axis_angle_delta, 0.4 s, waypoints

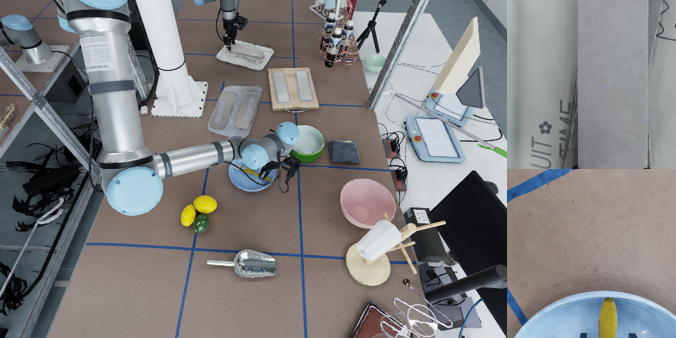R 442 -486 45, -24 11 -97, -43 -90 0, 40. L 220 428 45, 0 0 -100, -34 -94 0, 57. Camera 431 -1119 1007, -3 56 -83, 100 5 0

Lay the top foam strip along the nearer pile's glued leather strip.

right position: -1.4 0.6 7.3; rotation: 0.45 0.89 0.01 9.8; gripper: 4.0
left position: 1.5 -6.6 3.2; rotation: 0.00 0.00 -1.00 14.5; gripper: 5.4
